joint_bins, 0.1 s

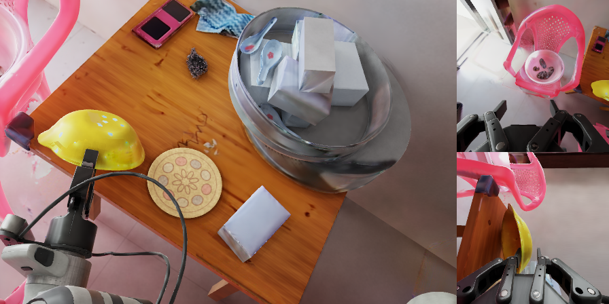R joints 128 60 -48 -113 -63 124 59, 324 61 123, 100 -3 0, 0 0 100, 36. L joints 6 -62 5 -162 1 125 8, 343 536 376, 44 0 -90, 0 -100 0, 88. Camera 7 -7 851, 45 -22 -86, 5 -96 27

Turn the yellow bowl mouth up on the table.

128 126 125 127 125 130 127 75 128 128 128 128 128 128 128 255
